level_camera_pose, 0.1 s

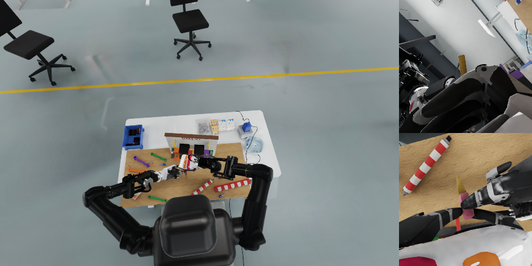R -81 1068 338, -10 99 -6, -98 -8 17, 10, tips -24 128 186, -25 162 193, -32 130 140, -50 131 137, -69 135 136. L -82 1064 336, 100 -6 5, 1 72 69, 24, tips 25 124 189, 26 169 194, 33 132 138, 50 134 137, 68 137 134. Camera 1314, 0 87 49, 100 0 0
R480767335490599494402492517010t500500500i500500500m500500500r500500500l500500500 L480766334600494505501572569024t500500500i500500500m500500500r500500500l500500500

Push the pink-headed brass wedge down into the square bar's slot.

R480767334490599494402492517000 L479766334600495505500572569000t500502499i500499500
